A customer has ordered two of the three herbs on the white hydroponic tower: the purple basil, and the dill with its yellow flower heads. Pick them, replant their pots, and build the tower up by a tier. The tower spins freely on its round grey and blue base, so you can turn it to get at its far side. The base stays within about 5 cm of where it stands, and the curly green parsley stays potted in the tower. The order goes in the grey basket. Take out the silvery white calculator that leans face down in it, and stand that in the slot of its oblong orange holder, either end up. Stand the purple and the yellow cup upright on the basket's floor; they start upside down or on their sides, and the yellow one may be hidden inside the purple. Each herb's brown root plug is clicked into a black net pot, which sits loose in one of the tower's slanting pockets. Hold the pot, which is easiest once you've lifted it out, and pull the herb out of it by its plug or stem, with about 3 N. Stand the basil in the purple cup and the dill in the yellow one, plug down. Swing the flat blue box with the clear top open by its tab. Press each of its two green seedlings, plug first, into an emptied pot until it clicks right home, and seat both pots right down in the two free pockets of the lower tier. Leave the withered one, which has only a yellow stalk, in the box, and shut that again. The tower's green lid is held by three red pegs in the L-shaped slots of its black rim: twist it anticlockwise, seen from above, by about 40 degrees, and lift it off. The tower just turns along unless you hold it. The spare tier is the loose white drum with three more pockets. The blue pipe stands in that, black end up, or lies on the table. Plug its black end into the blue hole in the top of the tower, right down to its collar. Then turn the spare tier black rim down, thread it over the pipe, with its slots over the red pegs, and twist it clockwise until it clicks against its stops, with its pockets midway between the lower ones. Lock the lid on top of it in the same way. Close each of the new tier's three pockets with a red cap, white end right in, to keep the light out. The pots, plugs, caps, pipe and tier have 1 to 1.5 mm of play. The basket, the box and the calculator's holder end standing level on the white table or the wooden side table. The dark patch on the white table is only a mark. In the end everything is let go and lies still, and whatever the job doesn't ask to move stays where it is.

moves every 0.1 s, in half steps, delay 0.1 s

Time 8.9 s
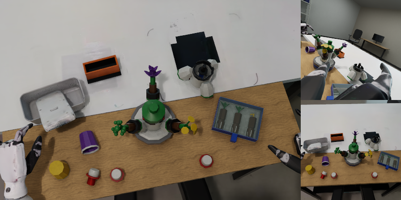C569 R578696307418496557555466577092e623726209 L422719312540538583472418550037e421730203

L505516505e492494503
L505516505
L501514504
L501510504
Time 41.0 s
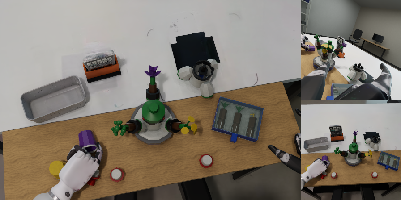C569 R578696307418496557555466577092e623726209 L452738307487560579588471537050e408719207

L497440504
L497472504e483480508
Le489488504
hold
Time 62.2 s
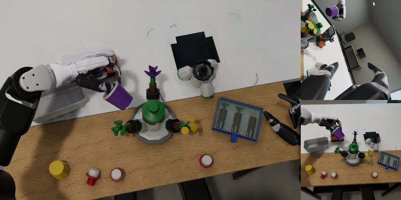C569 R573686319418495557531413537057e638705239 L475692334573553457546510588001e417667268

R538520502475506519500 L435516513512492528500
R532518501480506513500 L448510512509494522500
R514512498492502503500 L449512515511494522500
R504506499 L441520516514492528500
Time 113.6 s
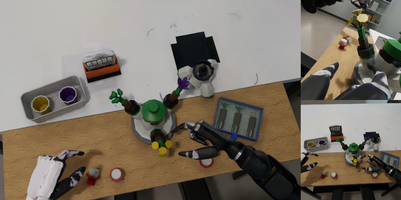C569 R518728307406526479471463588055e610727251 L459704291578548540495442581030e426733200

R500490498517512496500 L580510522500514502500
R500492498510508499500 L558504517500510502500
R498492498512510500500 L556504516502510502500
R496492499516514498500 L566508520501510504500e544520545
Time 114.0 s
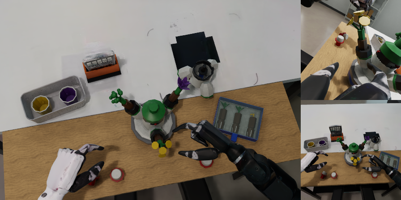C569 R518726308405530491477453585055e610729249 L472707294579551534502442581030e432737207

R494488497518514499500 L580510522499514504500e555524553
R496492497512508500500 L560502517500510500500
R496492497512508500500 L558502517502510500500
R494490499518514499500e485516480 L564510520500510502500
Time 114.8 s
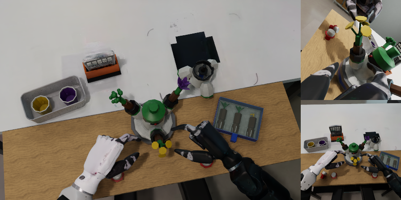C569 R516723308406533511486436576055e606733245 L493711301581553526512443581030e447741218

R494492499512508500500 L543512510
R494494499508506499500 L535508509500506500500
R496496499506506499500 L529506506e535506511
R498496498504504501500 L517502507e533506509
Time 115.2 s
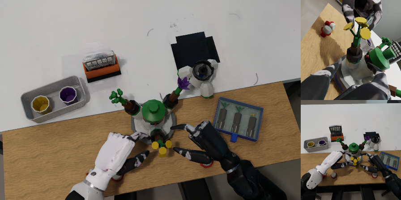C569 R515722308407534516488432572055e604734244 L498713302581554523515443581030e451742220

R492500499504504501500 L512498504
R488502500506506501500
R486502502506504501500
R485502504504504501500
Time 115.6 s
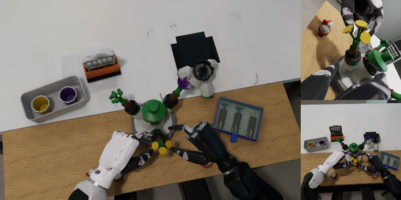C569 R513722308408533520490429570055e602735243 L500713302582553523514443581030e454743220

R485502504504504499500
R490500502 Le516502500
R495498503 Le516502500
R499498504
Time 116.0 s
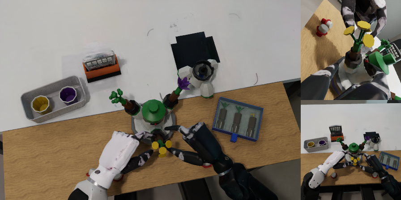C569 R511722308408533521490428569055e600736243 L500713302581554523515443581030e455743220

hold
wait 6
R492504503502502500500 L508506501
R483508506 L516512504
R477508503 L518512505
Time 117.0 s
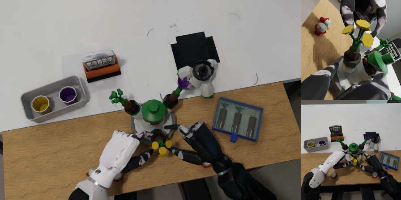C569 R510723309408533523491427568055e599736244 L500714303581554524515443581030e457743221

R479504503 L518510503
R486500502 L512506502
R488500502 L512506502
R487502504 L512506504
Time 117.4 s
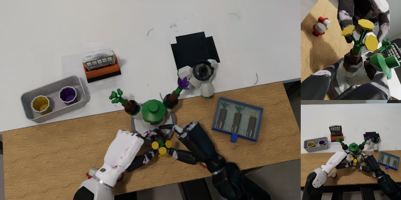C569 R507724309408533523491427568055e596737245 L503715304581554523515443581030e459743221

R485504504 L514508502
R488504502 L512506502
R492500501 L508504499
R496498499 L504502499
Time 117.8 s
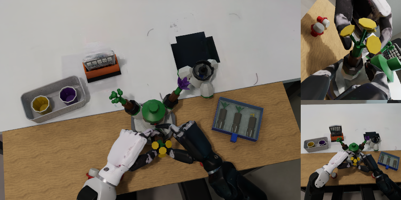C569 R505724310408533523491427568055e594737245 L504716304581554523515443581030e460743221

R498498500500500502460 L502500498502500500468
R500500500500500500460 L502500500502500500468
R500500500500500500465 L502500500500500500490
R500502498500500500466 L502502498498500500490
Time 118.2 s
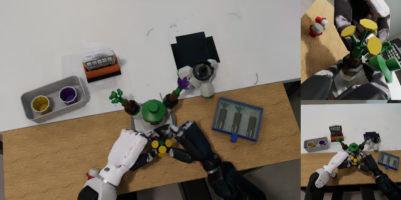C569 R505724310408532524492427568038e594737245 L504716304581554524515442580013e460743220

R500502498500500500466 L502502500500500500490
R500502498498498500466 L502502500
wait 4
R500504500 L501496494
R498506502 L501488490
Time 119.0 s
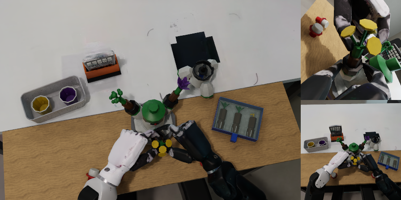C569 R505724310408532523492427568038e594737245 L504716304581554524515442580013e460743220

R498504502 L502482486
R500504502 L504476484
R502504502 L505470481
R502504502 L507470479
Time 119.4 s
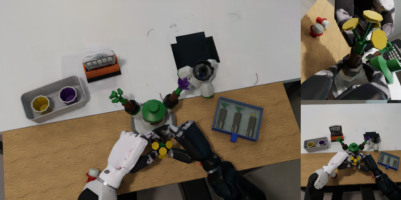C569 R504724310408532523491427568038e594737245 L505713302581554524514443581013e461743220

R502502502 L507472481e527502506
R502502502 L506476485e531502507
L506478489
R502504502 L504480488
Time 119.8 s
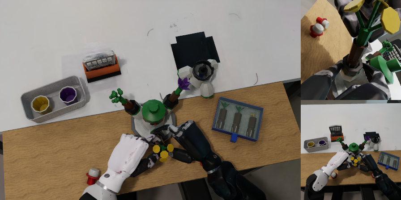C569 R504724310408532523491427568038e594737245 L505710300580554524515443581013e464744221

R502504502 L504480488
L502482488e523500505
L502480488e527500508
L501482494
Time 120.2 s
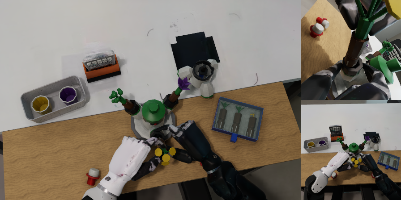C569 R504724310408532523491427568038e594737245 L506708297581555522516444581013e466744221

L498488498
L498494500
L498494500
L498494500
L498494500
L498494500
L498494500
L498494500
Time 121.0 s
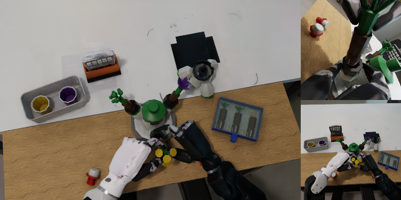C569 R504724310408532523492427568038e594737245 L506707297581554523515443581014e468744222

hold
hold
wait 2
R500502500500502500524 L469492502498498498490
R500500500500502500524 L441486503496496497490
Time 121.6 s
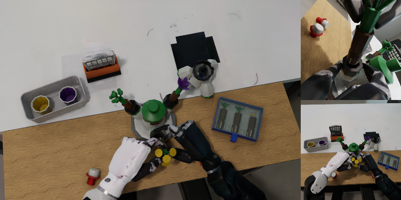C569 R505725311408532523492427568044e594737245 L504705297582552522514443581014e466743222

R500500502500500500520 L443488506
R518484490502498500505 L440488507498494502490
R539476485 L432486506496494497490e462492513
R541474484 L436488509498494500490e468494511
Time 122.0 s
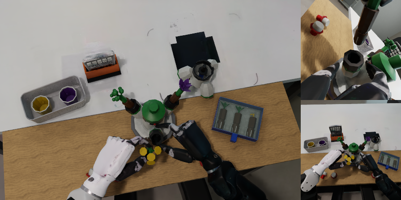C569 R507725311409533524492428569052e596737245 L494703297582552523511445583014e460742224

R545474482501500504500 L438492511496492499490
R553470482501500508500 L431492514494492497490
R555470482501502506500 L427492516494490497490
R559470482499502508500 L426496519494488497490
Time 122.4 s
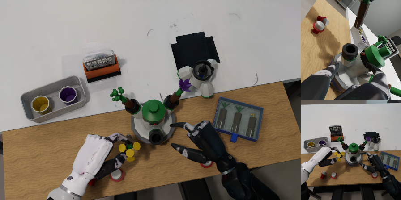C569 R518721310408530526497430571052e604735240 L480701300582550527505447585014e453741226

R563466483498504512500 L426498521493488495490
R567466486499506510500 L424500523493488495490
R565464481497506510500 L423502527491486495490
R567462482498506512500e537488455 L423504529491486495490e453484503
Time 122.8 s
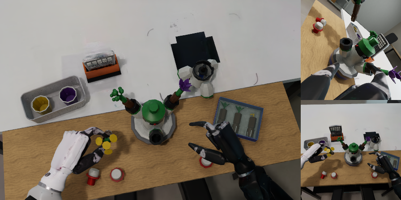C569 R531716310408525530506433574052e611733234 L467701304582548530496452588014e445739227

R569464484498506512500e535488455 L425504529491486493490e453484503
R567468482496506512500 L424508533489484492490
R565466481496506512500 L426510536489484492490
R563464481496506512500 L430508536489484492490
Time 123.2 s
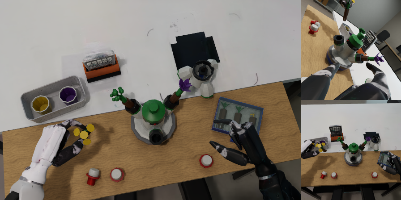C569 R544712310408520535515437576052e617730228 L455703309582546534486459590014e440736228

R563464481496506512500 L430508538489482492490
R565462483498506512500 L431512540489482490490
R565462483499506510500 L431512542489482490490
R565464483499508510500 L433514543491484493490
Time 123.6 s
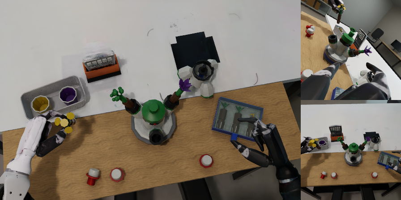C569 R558706309409514540525442578052e623726222 L443706317581543539474467591014e436734232

R563464481499508510500 L433514545493486495490
R561464483496506512500 L433516545493488495490
R561464483496506512500 L435516543496492497490e487478534
R557464484499506510500 L439514542e487476534
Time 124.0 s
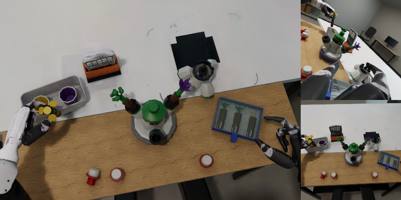C569 R573700309412508547537449578052e629720216 L430710326579542543465473590014e433730237

R547468483499504508500 L448510537500498498490
R533474485 L461506529
R512482486 L465506521
R498486488 L471508518
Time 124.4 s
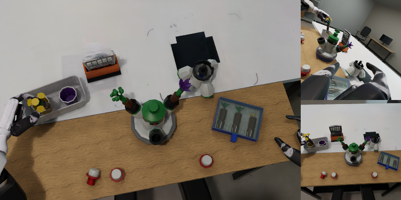C569 R580698308413507549540451577052e633716213 L423713331580542543465474590014e431727241

R492488489 L474508514
R489488490e494506497 L478506513
R489488490 L480504509
R489486490 L482502510
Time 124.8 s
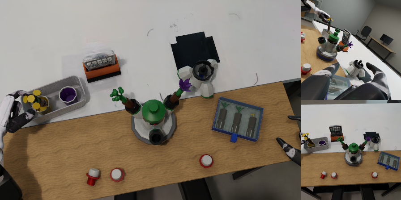C569 R580697308413507549540451578052e633716212 L420715333580542543465474590014e429725242

R489488490 L483502508
R489488490 L483502508
R489488490 L485502508
R489488490 L489500504
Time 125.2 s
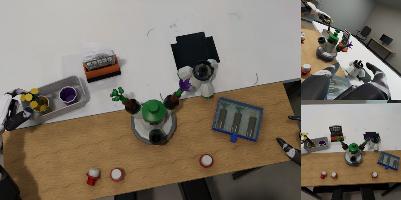C569 R580697308413507549540451577052e633716212 L418716335580542543465474590014e428724243

R489488490 L492496503
R491490493 L494496501
R495492495 L494496499
R497496495 L496496499
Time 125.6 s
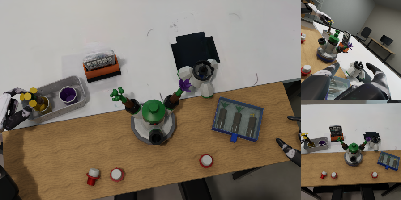C569 R580697307413506548539450577052e633716212 L418716335580542543465474590014e428723243

R496496497 L496496499
R496496497 L494498499
R496496497 L494498499
R496496497 L494498499
R496496497 L496498499
L496498499
L496498499
L494498499
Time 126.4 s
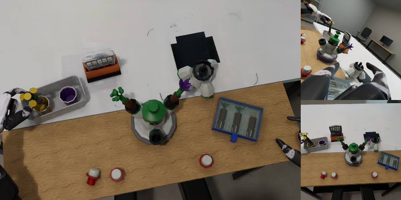C569 R579696307412506548539450577052e633716212 L418716335580542543465474590014e428723243

L496498499
L496516501
L495536505
L497550504
L500550502
L502540500
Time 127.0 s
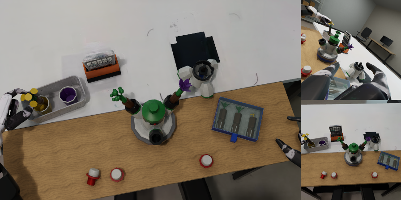C569 R579696307412506548539450577052e633716212 L417723336580541544465472589014e429724243

L500534498
L500530498
L500526500
L500524498
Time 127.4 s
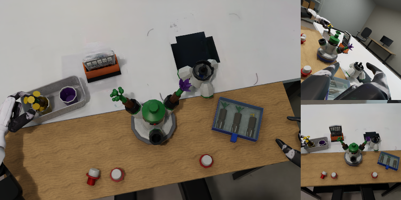C569 R579696307412506548539450577052e633716212 L417726336580541544464473589014e429724243

L500516498
L498516498
L498518500
L500522498e490502488
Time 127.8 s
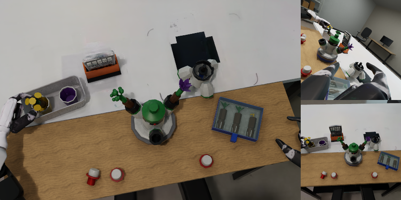C569 R579696307412506548539450577053e633716212 L417729336580541544464473589014e429724242

L500516498e490500486
L497512495
L493506495
L494504497
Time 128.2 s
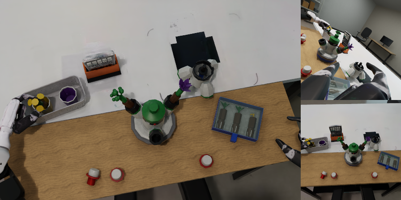C569 R579696307412506548539450577053e633716212 L418731336580541544465473590014e428724242

L494502497
L496502497
L496502497
L496502497
L496502497
L496502497
L496502497
L494502497
L496502497
L496502497
R498512500506500487526 L496502497500498500523
